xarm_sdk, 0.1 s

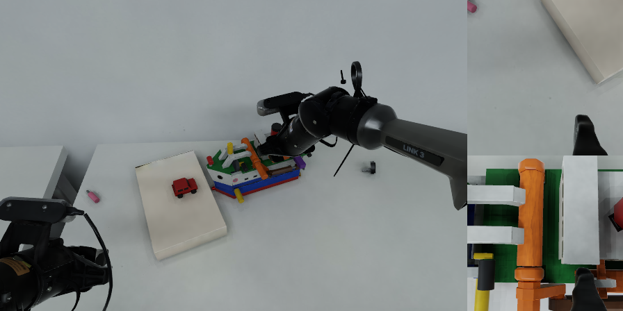R 478 -62 124, 46 15 -88, 33 -94 1, 41. L 224 261 175, 60 -8 -79, -13 -99 0, 33. Camera 37 36 585, 68 1 -73, -1 -100 -3
right.set_servo_cartesian([478.3, -61.6, 123.7, 179.7, -28.8, 19.3])
right.set_gripper_position(352)
left.set_servo_cartesian([224.4, 260.7, 175.2, -179.9, -37.5, -7.6])
left.set_gripper_position(285)

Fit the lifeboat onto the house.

right.set_servo_cartesian([478.6, -61.7, 121.9, 179.7, -28.8, 19.6])
right.set_gripper_position(454)
left.set_servo_cartesian([224.3, 261.0, 175.3, -179.9, -37.4, -7.6])
left.set_gripper_position(290)
